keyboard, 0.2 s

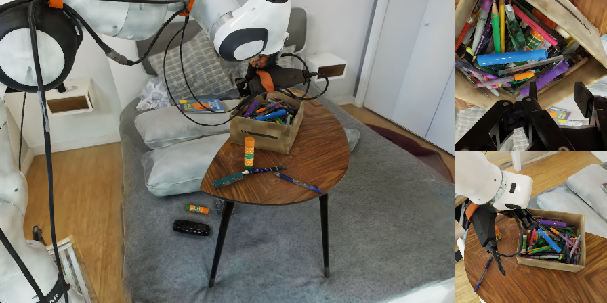R 80 393 831, -3 89 46, -96 10 -26, 42. Camera 557, -1 58 81, 100 2 0

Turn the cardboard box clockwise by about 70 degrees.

> a5 f1 s5 k2 q8
